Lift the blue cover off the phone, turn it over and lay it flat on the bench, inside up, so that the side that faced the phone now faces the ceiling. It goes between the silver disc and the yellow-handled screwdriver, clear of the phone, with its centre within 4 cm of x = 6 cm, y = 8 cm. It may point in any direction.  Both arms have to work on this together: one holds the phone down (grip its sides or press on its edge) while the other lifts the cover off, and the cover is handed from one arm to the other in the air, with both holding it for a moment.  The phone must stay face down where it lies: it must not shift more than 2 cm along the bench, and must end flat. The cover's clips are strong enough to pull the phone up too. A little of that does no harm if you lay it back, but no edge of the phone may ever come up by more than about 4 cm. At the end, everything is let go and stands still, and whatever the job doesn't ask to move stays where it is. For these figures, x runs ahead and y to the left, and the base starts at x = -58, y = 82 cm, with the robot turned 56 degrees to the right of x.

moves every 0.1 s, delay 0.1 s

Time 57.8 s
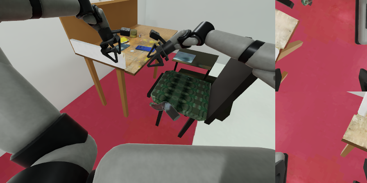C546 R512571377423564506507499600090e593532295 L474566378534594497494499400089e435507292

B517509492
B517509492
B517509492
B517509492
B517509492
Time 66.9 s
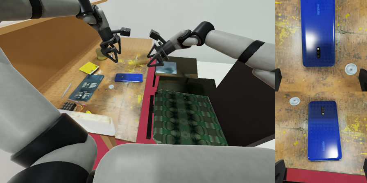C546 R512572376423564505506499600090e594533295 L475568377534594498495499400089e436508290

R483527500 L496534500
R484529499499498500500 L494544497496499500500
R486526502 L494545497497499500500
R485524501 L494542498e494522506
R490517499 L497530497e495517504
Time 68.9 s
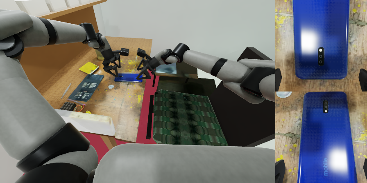C546 R498593376424565502503500600090e584545301 L471591378534594499497500400089e434519294

R500502501 L499509497
R500502500 L499504499
R501502500
hold
hold
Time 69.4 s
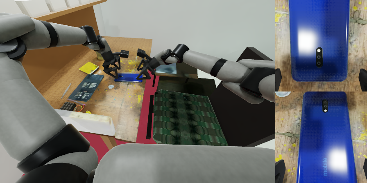C546 R498594376424565502503500600090e584545301 L471594378534594498497499400089e434520294

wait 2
R500502501 L500503500
R500504501 L500505500
R500506501500499500500 L500506500
R499506500 L500505500
R498505499 L500505501
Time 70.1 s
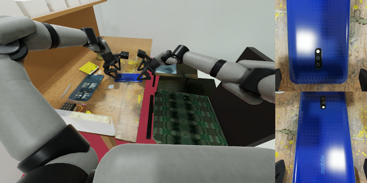C546 R499595377424565503503499600090e584546301 L471596378534594498497499400089e434521295

R498505499 L500505501
R498506500 L500506501
R499506499 L500505500
R498505498 L500504500
R499505499 L500504500
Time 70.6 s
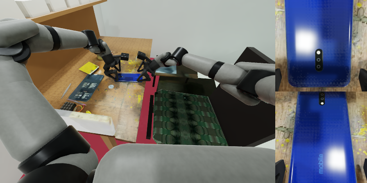C546 R499598377424565503502499600090e583547301 L471598378534594498497499400089e434522295

R499506499 L500505500
R499506499 L500505500
R498506498 L500503500
R498505498 L500502501e503496501
R498505499 L500502501e503496501
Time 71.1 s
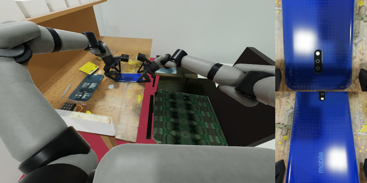C546 R499600377424565502502499600090e583548301 L471600378534594497497499400089e434523295

R499505499
R500500500 L500500500
R500500500500500500500
L501498499
L501497499
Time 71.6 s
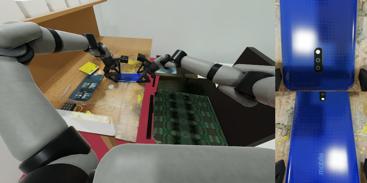C546 R499600377424565502502499600090e583549301 L470601378534594498497499400089e434523296

L501497499
L501498499
R500501499 L501496499
R500502499 L501495499
R501503499 L500492501
R501504499 L500491502
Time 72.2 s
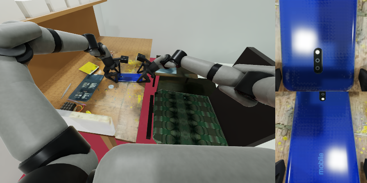C546 R499600377424565502502499600090e583549301 L470601378534594498497499400089e434522296

R501504499500500500474 L500492502
R500503499500500500474 L501492503
R500503499500500500485 L500492503
R501503499500500500485 L501492503
R501503499499501500485 L501492503
R500503499 L501493502
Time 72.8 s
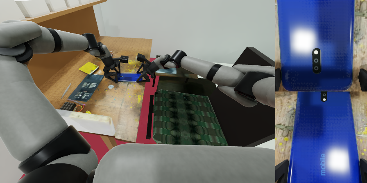C546 R498600377423564502501498600079e583549301 L470601377534594498497499400089e434522295

R501503500 L501496501
L500498501
R500502499
R500502499
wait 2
R500502499
R500502499
R500502499
R501502500
R501502500
R500502500 L500502500
R500502499 L500502500499500500474
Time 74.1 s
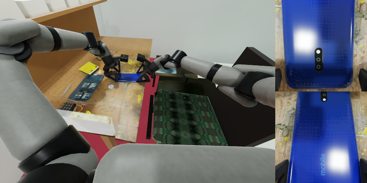C546 R498600377423564502501498600079e583549301 L470599378533594498497499400089e434521295

L500502500499500500474
L500502500499500500486
L501502500500500499488
L501502500500500499488
L500502500500500500488
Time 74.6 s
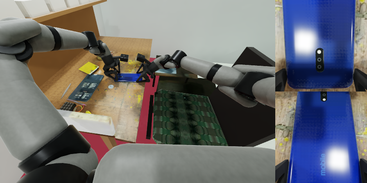C546 R498600377423564502501498600079e583549301 L470599378533594497497498400077e435521296

R501502500
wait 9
L500497499
R500502499 L500493499
R500502499 L500490500
R501502500 L500488500
R501503500 L501487500
R501502500 L501487500
R501502500 L501486501
R501502500 L501484501
R501502500 L502482501
R501502501 L502482501
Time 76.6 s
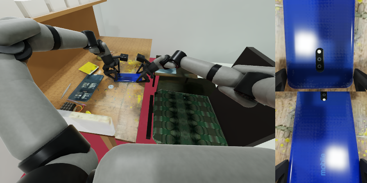C546 R498600377423564502501498600079e583549301 L470598378533594496497497400077e435521295

R501502501 L502485502
R502502501 L501489502
R502502501 L501491501
R501502501 L501491501
R501502501 L501491502
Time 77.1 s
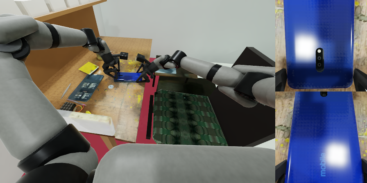C546 R498600377423564502501498600079e583549301 L470596377534594496497497400077e435520295

R502502501 L500492502
R502502501 L500495501
R502502500 L500498501
R501502500
R501502500
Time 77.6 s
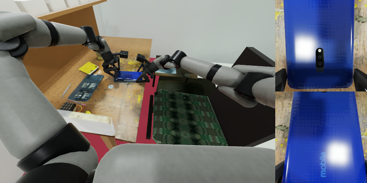C546 R498600377423564502501498600079e583549301 L470594378533594497496498400077e435519295

R502502500
R501502500
R501502500
R501502500500500499514
R501502500500500499506
R510495500500500499511 L497497500
R518488499500499499505 L495495500
R528479499500499500500 L493492499500500499490
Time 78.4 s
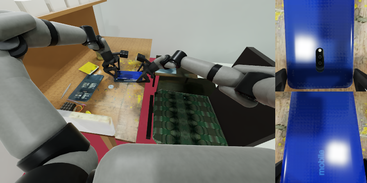C546 R498600377423564503502498600086e583549301 L470594378533594497496498400077e435519295

R530472500 L492491498500500498490
R519474500 L493494498
R509469495501500508500 L499490491499500492490
R504463487501500515500 L505485484499500485490
R502462484502501518500 L508481481500500481490
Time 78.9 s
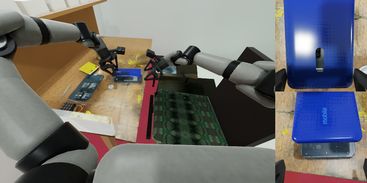C546 R509592374420560502502500600089e592545296 L468589376540592497497498400077e431519291

R503470485501502518500 L511481480500501480490
R498471483501501519500 L513480480500501480490
R497470483502500519500 L512481480500500480490
R498469484502501518500 L512482479500500480490
R498469484501501518500 L512481479500501480490
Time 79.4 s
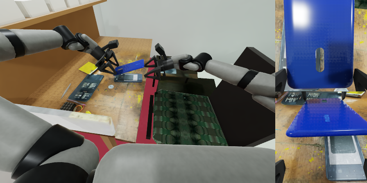C546 R508579365406533504504500600089e602548288 L473579367568573497497499400077e420524281

R497468483501500518500 L511482479499501480490e486512481
R497469483502501518500 L511484479499500480490e487512481
R498468483502501519500 L511485478499500480490
R498469483501500519500 L511481480501500479490
R499470483501500518500 L510481481500500480490
